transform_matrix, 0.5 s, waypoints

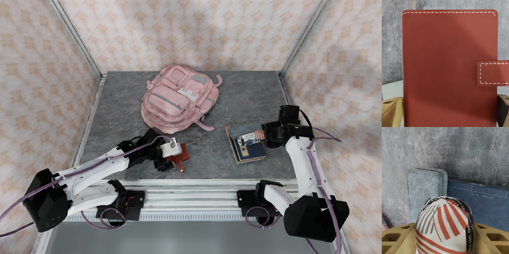R 250 -333 126, 44 0 -90, -88 -19 -43, 43. L 174 91 70, 22 -47 -85, -94 -32 -7, 78. Camera -114 0 849, 49 0 -87, -1 -100 0
right matrix: 0.172 -0.882 0.439 0.250 -0.981 -0.192 0.000 -0.333 0.085 -0.431 -0.898 0.126; gripper: 0.043
left matrix: 0.242 -0.945 0.220 0.174 -0.821 -0.320 -0.473 0.091 0.518 -0.066 -0.853 0.070; gripper: 0.078

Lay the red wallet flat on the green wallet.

right matrix: 0.175 -0.954 0.244 0.237 -0.984 -0.173 0.028 -0.336 0.015 -0.245 -0.969 0.066; gripper: 0.037
left matrix: 0.429 -0.827 0.364 0.197 -0.718 -0.557 -0.417 0.161 0.547 -0.083 -0.833 0.069; gripper: 0.073
